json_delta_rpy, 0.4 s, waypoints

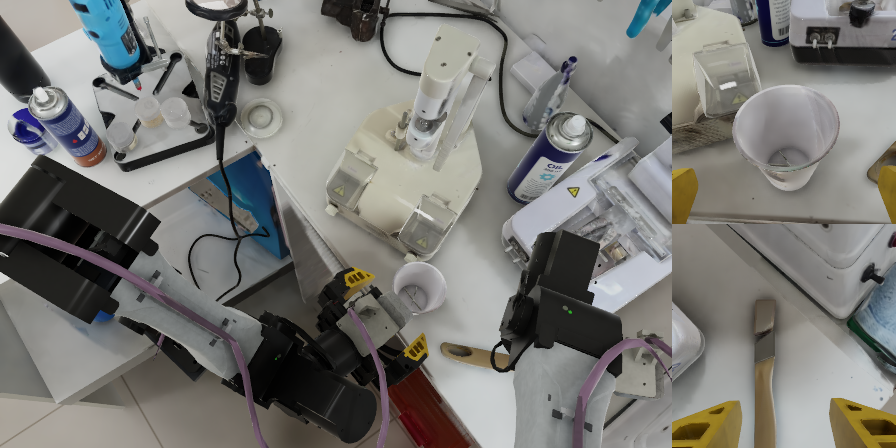R 266 -229 140, 24 -46 -85, -86 -51 4, 45. L 198 -20 90, 90 -15 -40, -17 -99 -2, 94. Camera 40 -62 829, 26 22 -94, 65 -76 0

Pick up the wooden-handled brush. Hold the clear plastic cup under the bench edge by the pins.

{"right": {"position": {"x": -1.1, "y": -1.1, "z": 2.0}, "rotation": {"roll": -0.1, "pitch": -0.1, "yaw": -0.5}}, "left": {"position": {"x": -4.1, "y": 2.7, "z": 19.1}, "rotation": {"roll": 0.0, "pitch": -0.8, "yaw": 0.9}, "grip": 1.00}}
